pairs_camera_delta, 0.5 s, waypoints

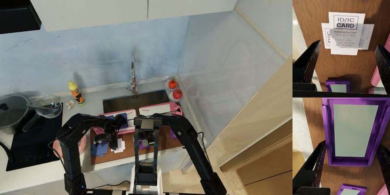R 29 269 1070, -1 58 82, -22 -80 56, 66. L -185 273 1032, -1 58 82, -16 -81 57, 71. Camera 1071, 1 -57 -82

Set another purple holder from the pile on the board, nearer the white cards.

R: position x=-2 y=+5 z=+8 rotation rx=+0.0 ry=+0.8 rz=+2.0 grip=-14 | L: position x=-1 y=+22 z=+26 rotation rx=+0.0 ry=+0.5 rz=+0.9 grip=-1
